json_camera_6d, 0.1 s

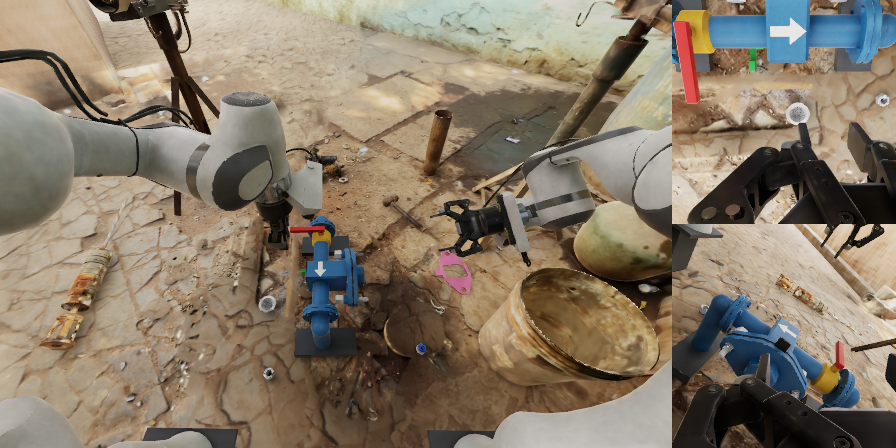R 265 26 689, -97 23 8, -22 -97 9, 88. L -127 40 631, 0 64 76, 2 76 -64, 35. Camera 919, -1 -64 -76
{"right": {"position": [0.265, 0.026, 0.689], "rotation": [-0.098, -0.073, -0.993, -0.225, -0.970, 0.093], "gripper": 0.088}, "left": {"position": [-0.127, 0.040, 0.631], "rotation": [1.000, -0.020, 0.014, 0.024, 0.764, -0.644], "gripper": 0.035}}

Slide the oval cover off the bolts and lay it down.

{"right": {"position": [0.238, 0.047, 0.717], "rotation": [-0.110, -0.207, -0.972, -0.181, -0.958, 0.224], "gripper": 0.087}, "left": {"position": [-0.127, 0.040, 0.631], "rotation": [1.000, -0.020, 0.014, 0.024, 0.765, -0.644], "gripper": 0.036}}
